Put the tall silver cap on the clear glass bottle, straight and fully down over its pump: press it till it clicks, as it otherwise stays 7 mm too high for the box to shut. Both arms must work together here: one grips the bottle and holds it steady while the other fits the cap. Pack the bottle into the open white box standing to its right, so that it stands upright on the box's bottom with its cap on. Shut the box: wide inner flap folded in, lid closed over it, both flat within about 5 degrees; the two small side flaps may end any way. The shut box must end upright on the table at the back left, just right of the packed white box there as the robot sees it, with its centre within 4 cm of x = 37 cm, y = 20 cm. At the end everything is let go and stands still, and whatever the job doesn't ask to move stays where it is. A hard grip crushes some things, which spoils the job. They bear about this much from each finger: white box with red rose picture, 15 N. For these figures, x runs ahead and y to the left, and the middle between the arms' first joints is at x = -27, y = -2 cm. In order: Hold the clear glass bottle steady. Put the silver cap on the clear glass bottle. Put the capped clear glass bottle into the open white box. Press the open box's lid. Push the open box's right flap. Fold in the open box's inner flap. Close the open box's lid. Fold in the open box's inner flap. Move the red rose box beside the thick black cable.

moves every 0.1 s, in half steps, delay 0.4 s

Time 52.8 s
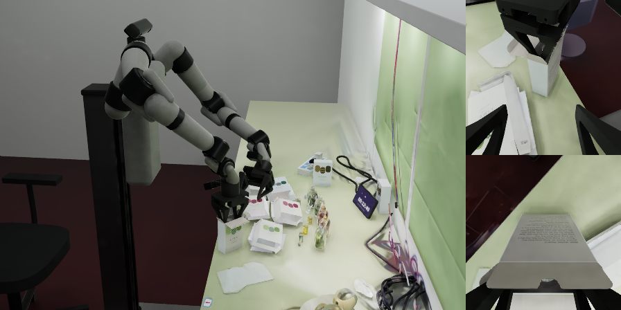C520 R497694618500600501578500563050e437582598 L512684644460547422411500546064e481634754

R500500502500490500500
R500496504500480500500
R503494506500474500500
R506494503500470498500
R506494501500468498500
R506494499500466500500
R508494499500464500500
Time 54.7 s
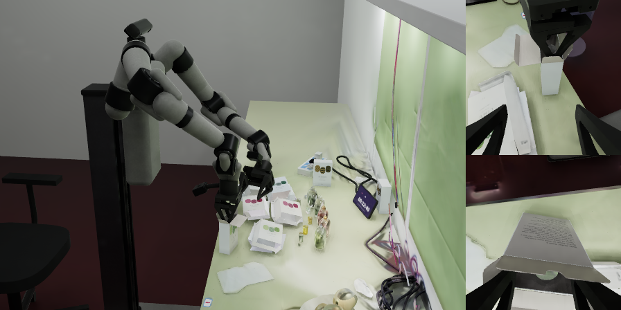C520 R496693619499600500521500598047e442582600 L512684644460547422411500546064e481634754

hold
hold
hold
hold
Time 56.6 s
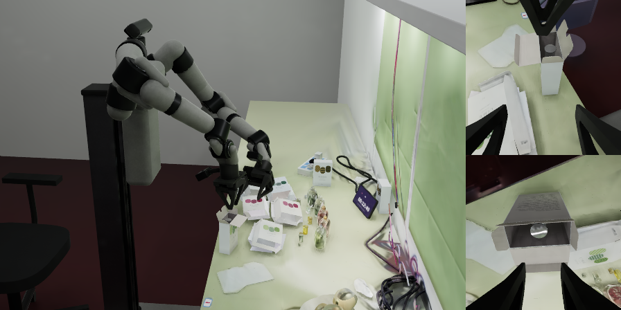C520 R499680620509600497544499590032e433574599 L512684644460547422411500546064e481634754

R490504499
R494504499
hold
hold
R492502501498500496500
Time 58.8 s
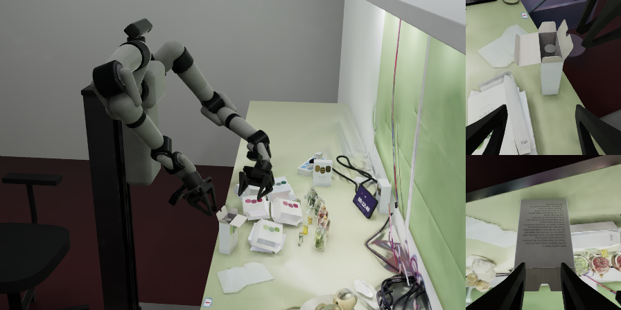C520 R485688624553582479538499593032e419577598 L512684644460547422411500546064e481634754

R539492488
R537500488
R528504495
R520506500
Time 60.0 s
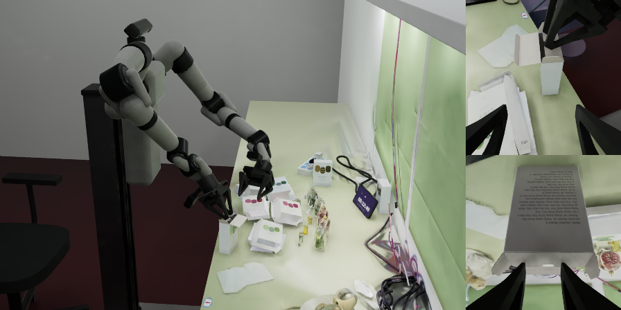C520 R497688618553582478538500592032e424579597 L512684644460547422411500546064e481634754

R504506504
R502506504
R500506504
R500506504
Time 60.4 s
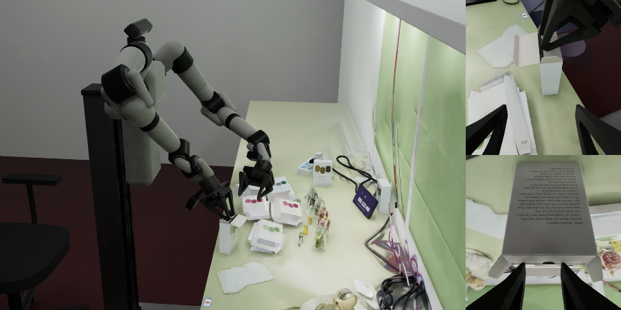C520 R499689617553582478538501592032e425580597 L512684644460547422411500546064e481634754

R501506506
R499506506
R499506506
R499506506
R497504506
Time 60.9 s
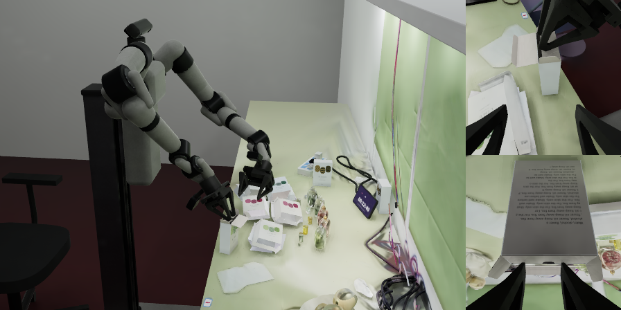C520 R499689617554581478538500593032e425580597 L512684644460547422411500546064e481634754

R497504506
R497506506
R497506506
R495490507
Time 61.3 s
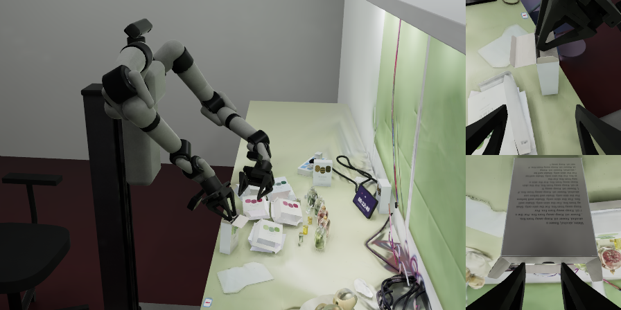C520 R500689617554581478538500593032e425579597 L512684644460547422411500546064e481634754

R491476509
R487456505
R493438495
R496446478498502500500
R493460469
R494468446503502506500
R494470428503502510500
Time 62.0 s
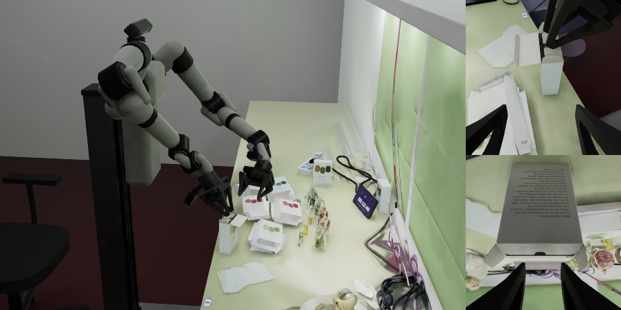C520 R497684620553583480536499593032e422577597 L512684644460547422411500546064e481634754

R504472429498504504500
R501476432500504504500
R494480430503502508500
R497474420501502508500
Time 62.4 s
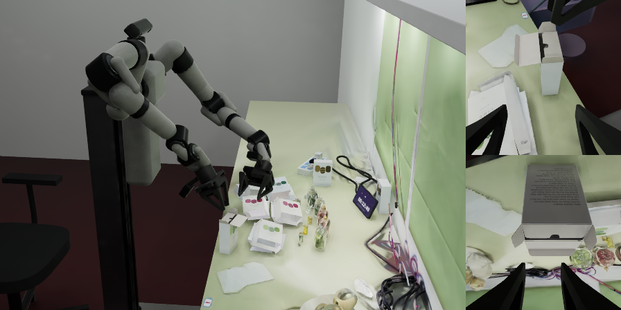C520 R494679613546587483535499594032e415572599 L512684644460547422411500546064e481634754

R497474420501502508500 L495508492
R498476424503502510500 L491516487
R496476428503502508500 L488518485498498502500
R499478438501502506500 L479530472498494502500
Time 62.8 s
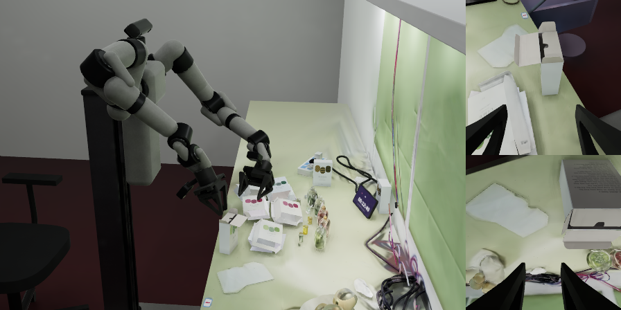C520 R492677600540591485536499593032e412569599 L512684644460547422411500546064e481634754

R498482446501500506500 L471544459500492500500
R504484463 L472532469
R504490485 L475528471500496500500
R506494497 L480540466500492498500
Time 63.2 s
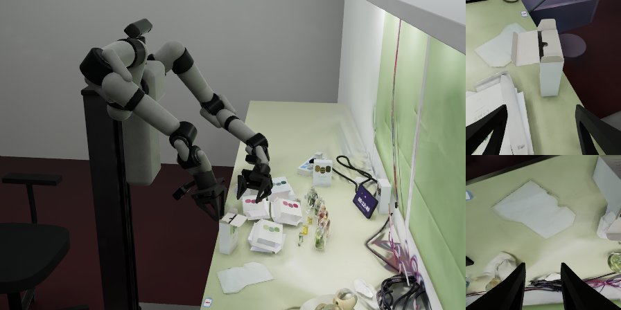C520 R489674586532594488537499593032e412569599 L511687642462547420410500543064e480636752

R506494497 L481530472
R506492497 L470528465500498504500
R506492495 L479526454500496500500
R504492496 L478514446
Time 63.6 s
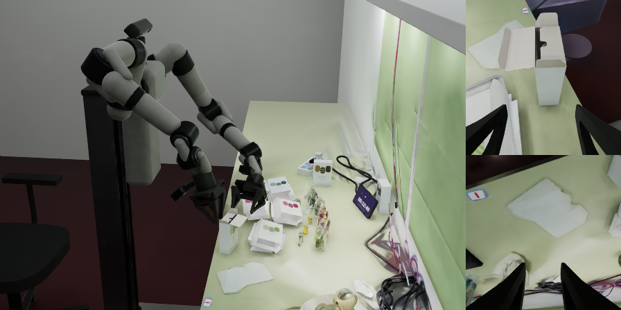C520 R489673582530595488538499592032e413569599 L506694636465547419408501540064e478640748

R504494496 L474508448
R504496498 L488488467
R504498500 L494468485
R502498500 L497452494
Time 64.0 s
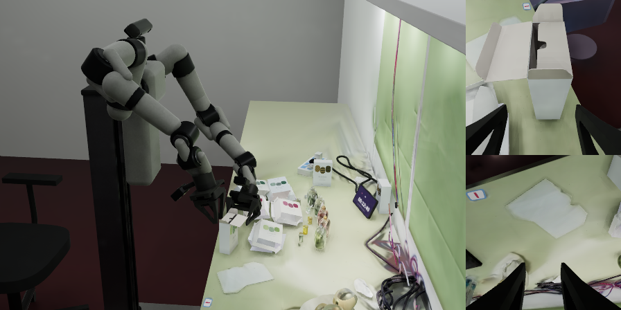C520 R489673582530595488538499593032e413569599 L501700628467547418408500538064e476644742

L500442500
L495450507
L491462511
L491474511
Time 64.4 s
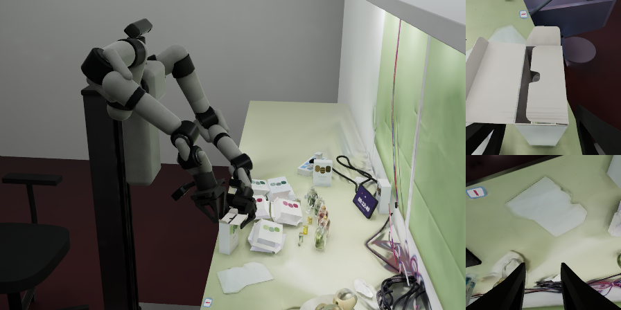C520 R490672582531594488537500593032e413569599 L498697622466547418408499538064e476644739

L489482511
L485488512
L485492512
L495496509
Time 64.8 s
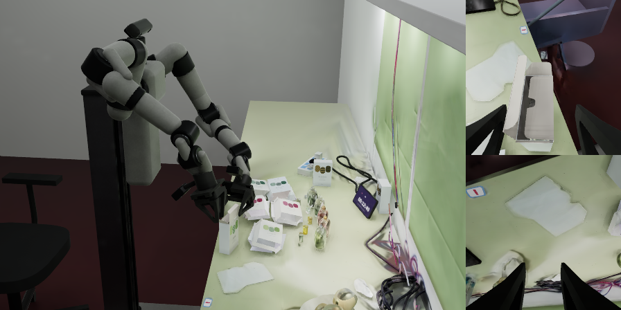C520 R490672582531594488537500593032e413569599 L496687623466546418408500538064e478642743

L497498506
L495500507
L488500505
L491500507
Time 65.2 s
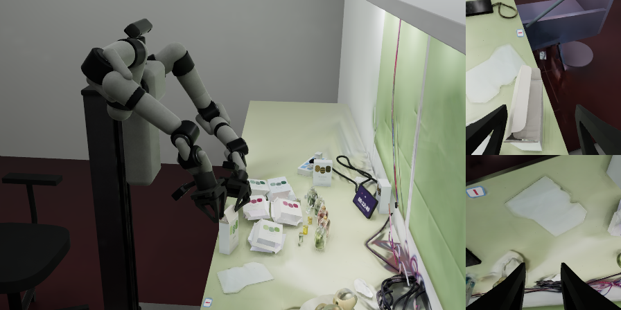C520 R490672582531594488537500593032e413569599 L493684624466547418408500538064e478641746

L491500507
L493502507
L494502505
hold
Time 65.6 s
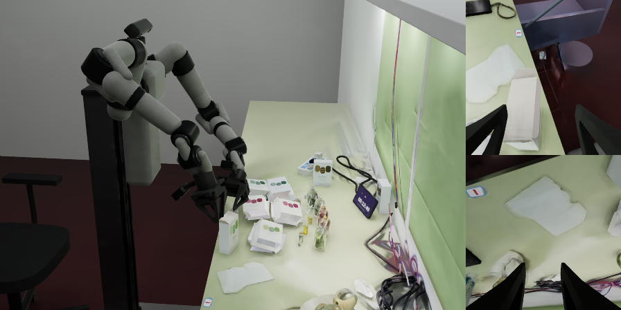C520 R490672582531594488537500593032e413569599 L492684625466547418408500538064e478641747

hold
hold
L514500497
L525500491
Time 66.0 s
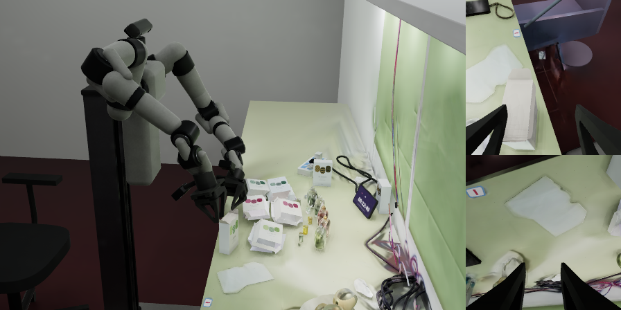C520 R490672582531594488537500593032e413569599 L491684626467547418408500538064e477641748

L535504488
L538504484
L523524485498504500496
L507542489498506500500
L499548490498506500495
L497542490498504500495
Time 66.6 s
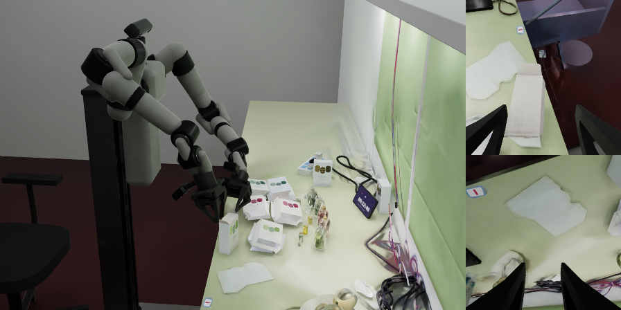C520 R490672582531594488537500593032e413569599 L495685625466547419407499537064e478641745

L501520490
L499512490498502500495
L499514490
L499516492
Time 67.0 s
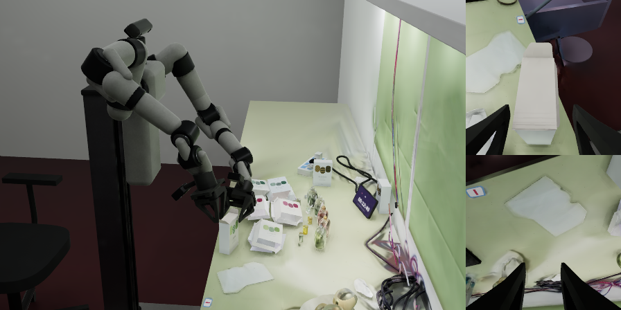C520 R490672582531594488537500593032e413569599 L497694623464548420408499540058e477642740

L499510494
L499506494498502498496
L499506494
L499506494
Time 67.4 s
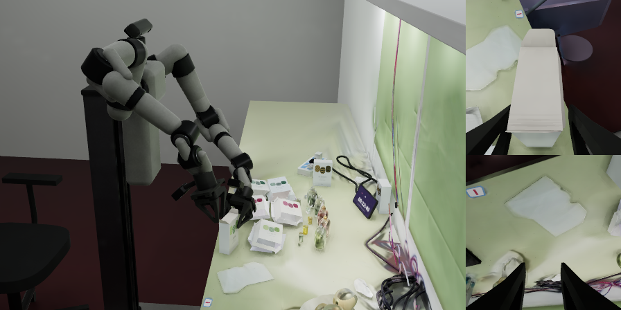C520 R490672582531594488537500593032e413569599 L497699622464548420408499540051e477644738

L499506494
L499506494
L499506494
L500502496498502500495
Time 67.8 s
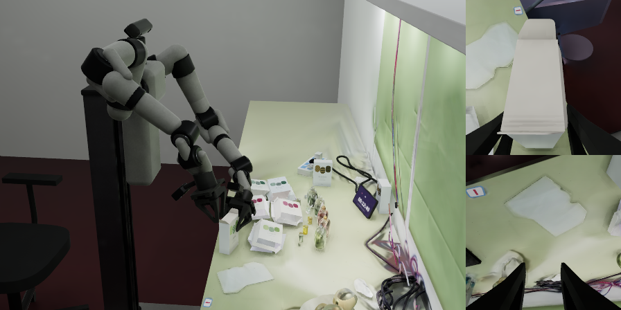C520 R490672582531594488537500593032e413569599 L497701622464548420409499541047e476645736

L500498496498502500495
L502496496498500500495
L500496496498500500495
L500498496498500500495
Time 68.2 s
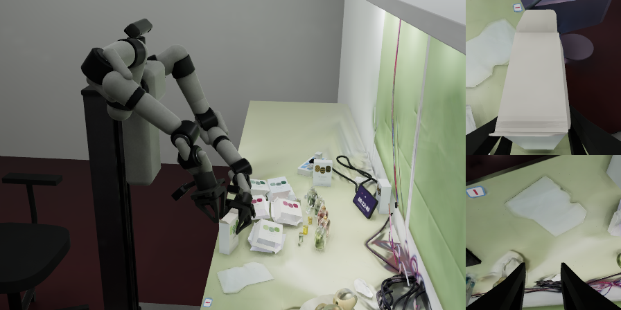C520 R490672582531594488537500593032e413569599 L496703621464548420409499541046e475645735

hold
L500496498
hold
hold
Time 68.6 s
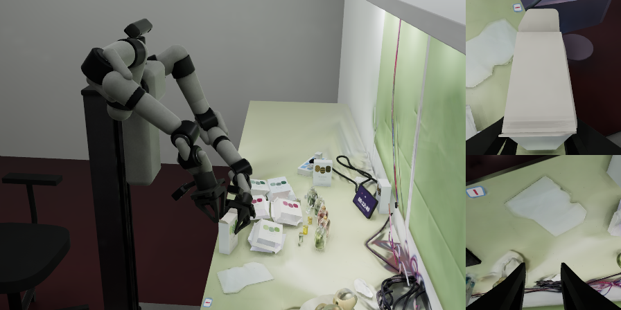C520 R490672582531594488537500593032e413569599 L496703621464548420409499541037e475645735

L502500500500502500495
L502498500500502500495
L502496498500500500495
L500498498500500500508
hold
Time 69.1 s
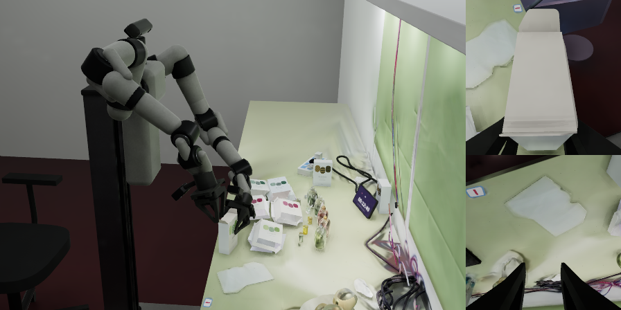C520 R490672582531594488537500593032e413569599 L496703621463547420409499541036e475645735

hold
hold
hold
hold
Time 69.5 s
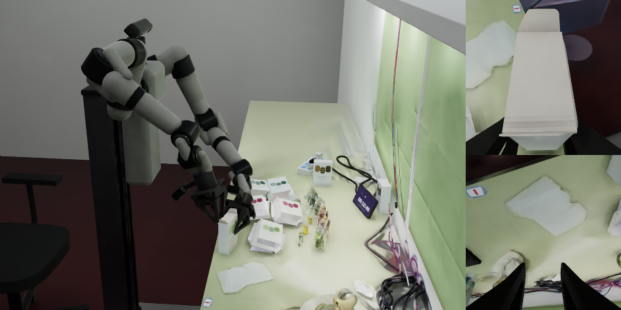C520 R490672582531594488537500593032e413569599 L496703621463547420409499541036e475645735

L500484504500496500500
L501470508500494500500
L500438518498490498500
L503422530500486498500
L511422545502482498500
L520436556502480500500
L527466567502478500500
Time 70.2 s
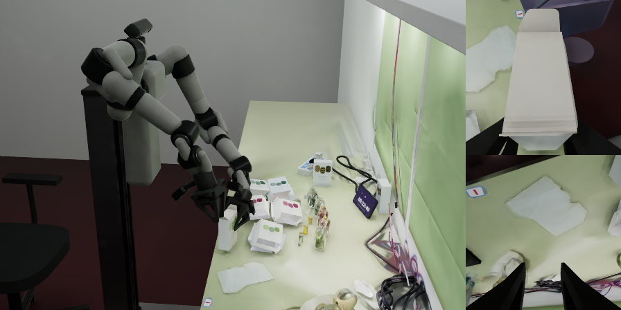C520 R490672582531594488537500593032e413569599 L496698621466547418408499538036e476645738

L536488573504476500500
L537498566504478500500
L537498564502480500500
L537498566500480502500
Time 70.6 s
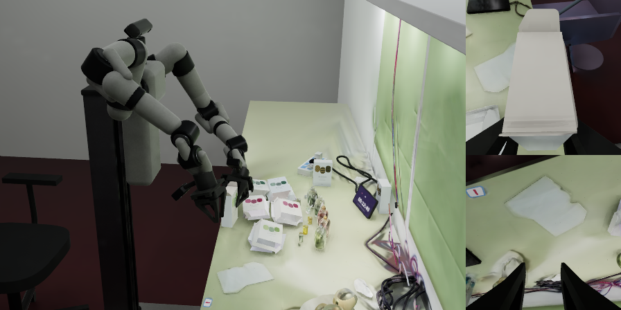C520 R490672582531594488537500593032e413569599 L498682629476546414404500527036e477641751

L539496566500478500500
L538504570502478500500
L534500569502480502500
L537498566500478500500
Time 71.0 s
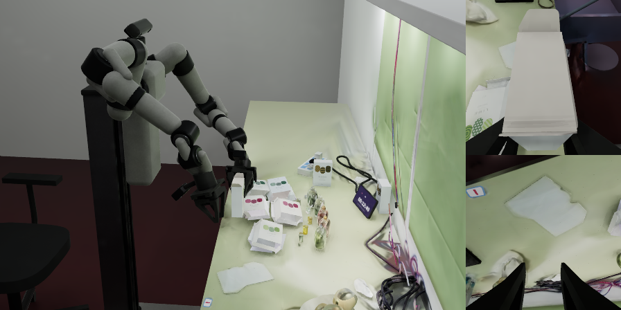C520 R490672582531594488537500593032e413569599 L505680641489547412401500512036e474638762

L537496566500478500500e474492543
L535496567500480500500
L533498567500480500500
L535500567500478500500
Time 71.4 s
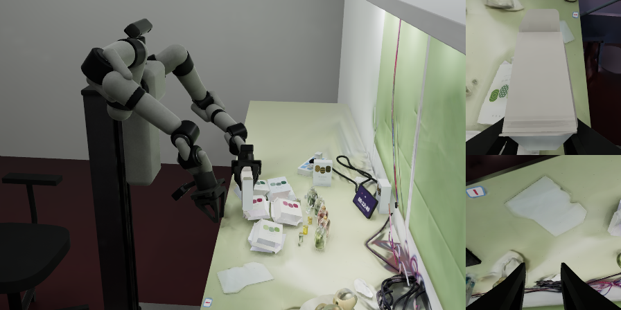C520 R490672582531594488537500593032e413569599 L514680656504548412400500495036e470635773

L537494566498478498500
L535494565498480500500
L537494564500480500500
L539494564500478498500
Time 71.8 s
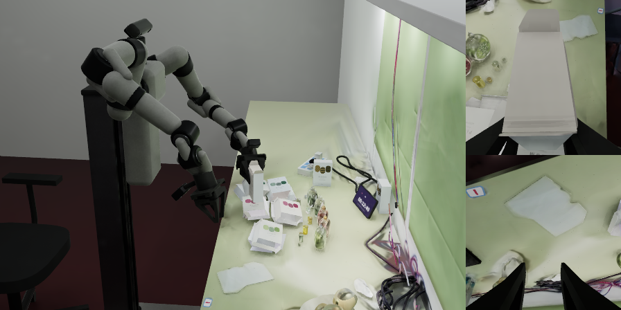C520 R490672582531594488537500593032e413569599 L521680669517548414402500481036e466632780

L539492560500480498500
L541496560500480500500
L547496559500478498500
L546498557500478498500
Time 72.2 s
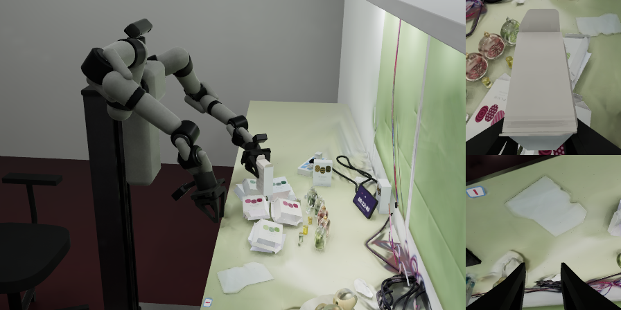C520 R490672582531594488537500593032e413569599 L529679681529548417406500466036e462629786

L548500557500476498500
L555504558500472500500
L554502554500474500500
L556502550500474498500
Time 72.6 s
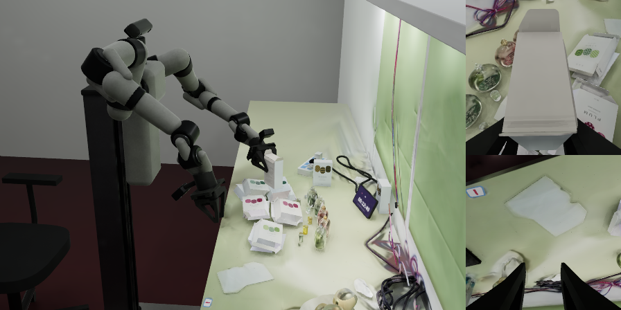C520 R490672582531594488537500593032e413569599 L536678690539547421411500455036e461627789

L560504550500472498500
L559502546500474500500
L557502542500474500500
L561502544500474500500
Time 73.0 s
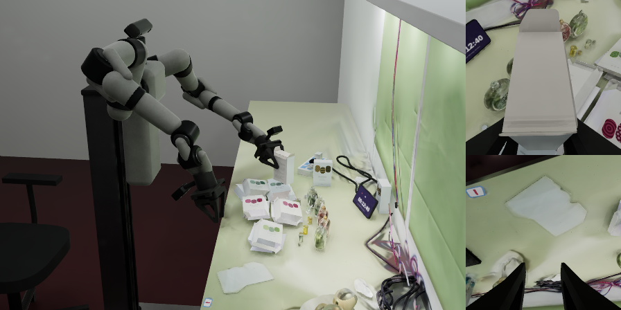C520 R490672582531594488537500593032e413569599 L548679703554548431422500438036e460627789

L561502544500474500500
L561502542500474498500
L563500541500472498500
L561498542500474500500
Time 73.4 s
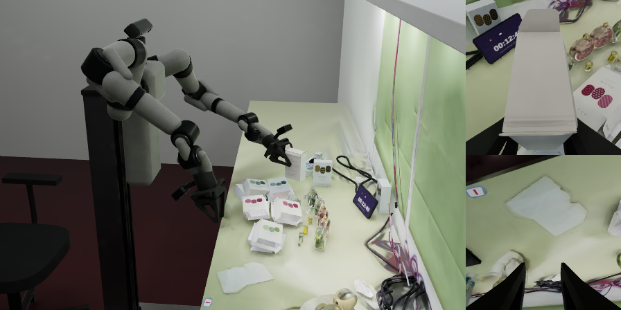C520 R490672582531594488537500593032e413569599 L560681712567547442435500424036e462630787

L560508536500476500500
L560520534500476498500e515538456
L541518522500484498500e506534465
L527534511500490500500
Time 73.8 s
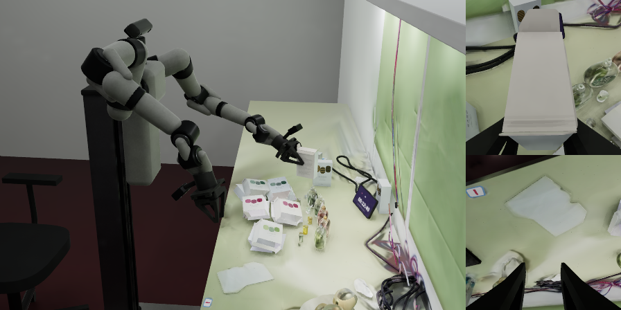C520 R490672582531594488537500593032e413569599 L570682719575548454448500414036e464633783

L525552511500492502500
L525542509498494500500
L525526507498494496500
L525516503500496496500
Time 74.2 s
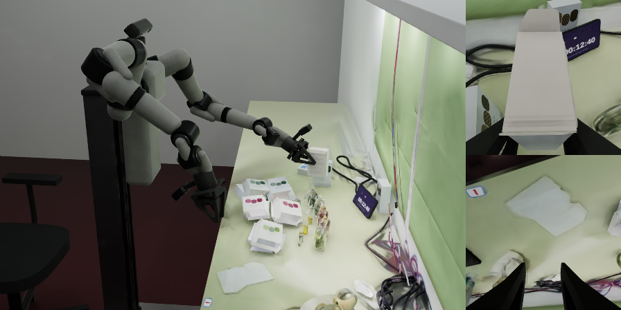C520 R490672582531594488537500593032e413569599 L580686726581547466461500408036e467639776

L518514498500498496500
L514506502e502514480
L513502505e498514484
L506512501
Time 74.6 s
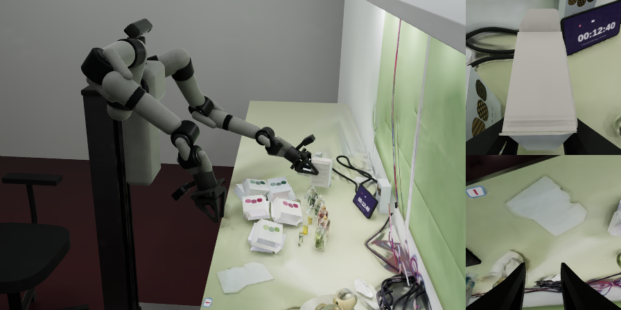C520 R490672582531594488537500593032e413569599 L584697728582549470466499406036e469642770

L502514496
L502506502
L504500504
L506500501
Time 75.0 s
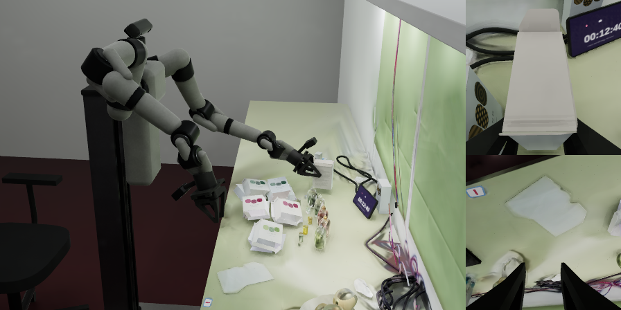C520 R490672582531594488537500593032e413569599 L586699728583547470466500406036e469645766

L504504502
L504506504
L504502504
L504496502
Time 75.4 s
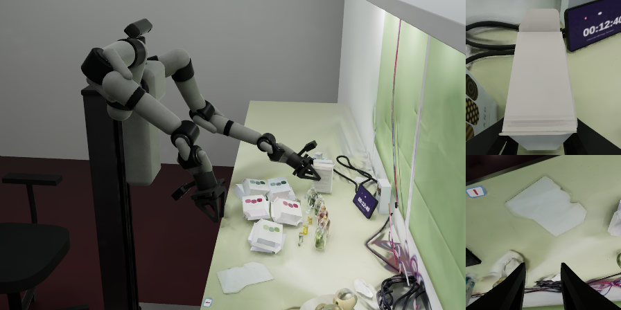C520 R490672582531594488537500593032e413569599 L586702728582548470466499406036e470646764

L504496502
L502496502
L502494504
L502496504
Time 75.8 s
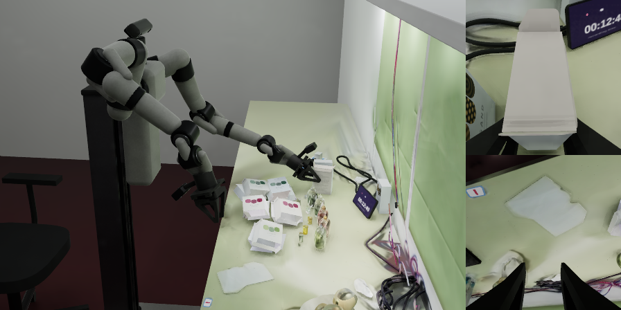C520 R490672582531594488537500593032e413569599 L586703728583548470466499406036e470646763

L502498504
L502496504
L502496504
L502496502
hold
L500498500500498500517
L502498502500498500517
L500502502500498502510
hold
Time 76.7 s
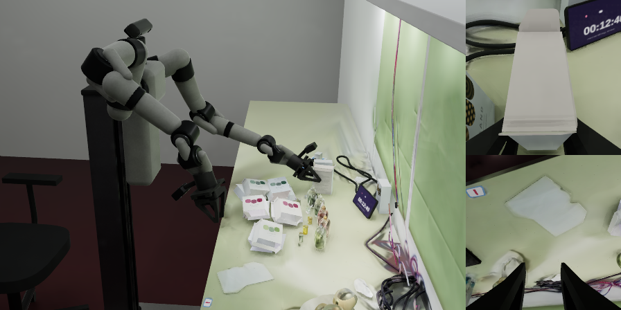C520 R490672582531594488537500593032e413569599 L586703728583547470466499406036e470646763

L496504500
L496506500
L484498504
L473490507
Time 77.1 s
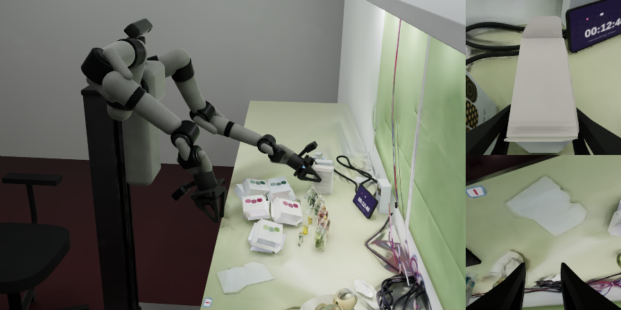C520 R490672582531594488537500593032e413569599 L587702728583547470466500406052e470646763

L456482517
L440484523
L433470527
L431458528e441494565
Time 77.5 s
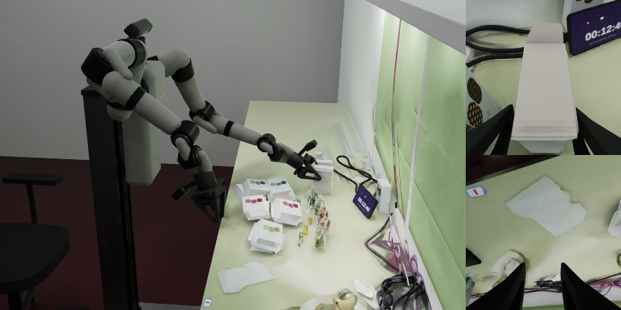C520 R490672582531594488537500593032e413569599 L586700728584546471467500406052e469646766

L442462522e447496550
L452476521
L469496513
L487506507
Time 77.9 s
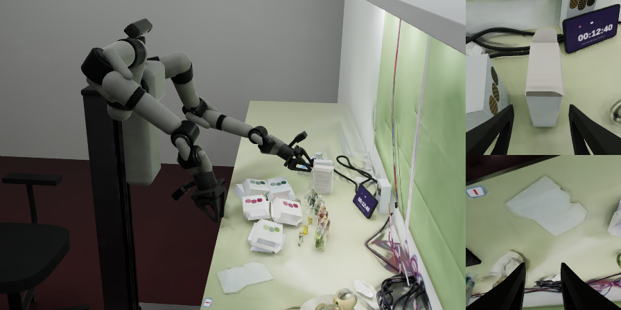C520 R490672582531594488537500593032e413569599 L574690732584546470467500406052e460644778

L496506502
L496504500
L496504500
L496506500
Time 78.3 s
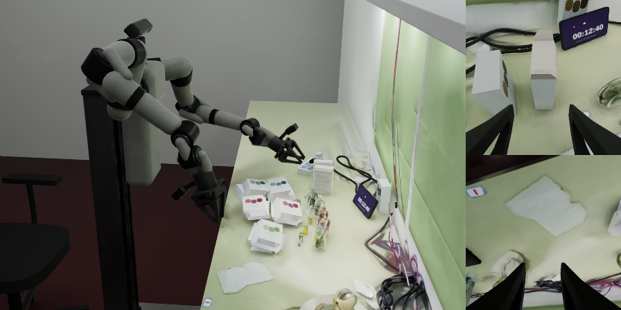C520 R490672582531594488537500593032e413569599 L568686734584546470467500406052e454643784

L498504500
hold
hold
hold
hold
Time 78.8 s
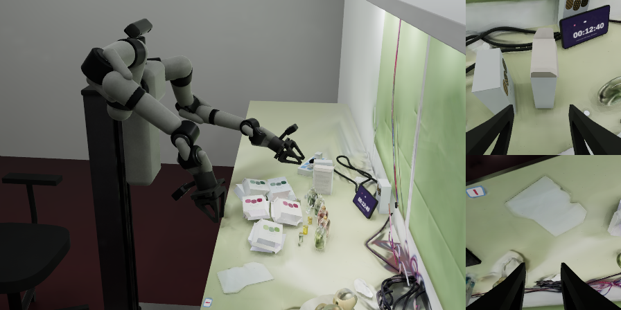C520 R490672582531594488537500593032e413569599 L568687734583547471467500406052e454643784

hold
hold
hold
hold
